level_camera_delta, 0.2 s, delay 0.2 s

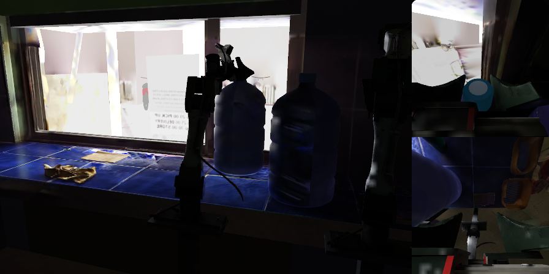R 556 148 1005, 16 87 46, 95 -1 -30, 87. L 180 30 1479, 80 -34 50, 52 -3 -85, 65. Camera 475, 0 22 98, 100 0 0

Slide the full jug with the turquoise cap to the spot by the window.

R500500500500500500501 L511490500502498498496
